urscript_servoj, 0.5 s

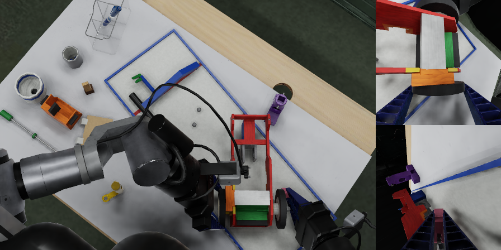R joints -17 -20 12 -57 -96 48 -90, 386 -101 35, 48 69 -54, -46 -34 -82, 16. L joints -12 24 -33 -96 51 59 111, 269 2 59, 10 -63 -77, -77 -54 35, 84. Camera 146 -2 1197, 19 14 -97, 59 -81 0
servoj([-0.2903, -0.3550, 0.2117, -0.9926, -1.6791, 0.8342, -1.5647]) # right
rq_move(217) # right
servoj([-0.2166, 0.4221, -0.5745, -1.6697, 0.8949, 1.0377, 1.9447]) # left
rq_move(48) # left

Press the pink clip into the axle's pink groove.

servoj([-0.2535, -0.3707, 0.2230, -1.0596, -1.6597, 0.8228, -1.5259]) # right
rq_move(255) # right
servoj([-0.2166, 0.4216, -0.5751, -1.6710, 0.8950, 1.0364, 1.9445]) # left
rq_move(148) # left
